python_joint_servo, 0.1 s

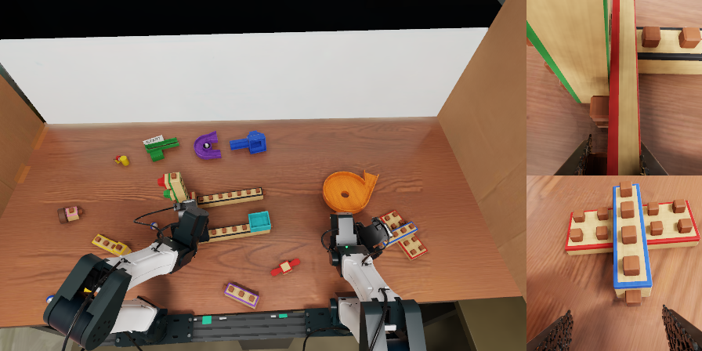R joints 1 59 16 -13 45 55, 210 -370 77, 38 -73 -57, -90 -43 -5, 58. L joints -30 77 23 4 -24 -28, 296 170 52, 72 9 -69, 12 -99 0, 27. Camera -150 -30 964, 56 -2 -83, -4 -100 0
right.servo_j([0.022, 1.026, 0.271, -0.233, 0.793, 0.960])
right.gripper.move(0.058)
left.servo_j([-0.519, 1.337, 0.401, 0.077, -0.427, -0.487])
left.gripper.move(0.027)

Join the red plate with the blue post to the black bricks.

right.servo_j([-0.027, 1.077, 0.256, -0.176, 0.807, 0.917])
right.gripper.move(0.057)
left.gripper.move(0.000)
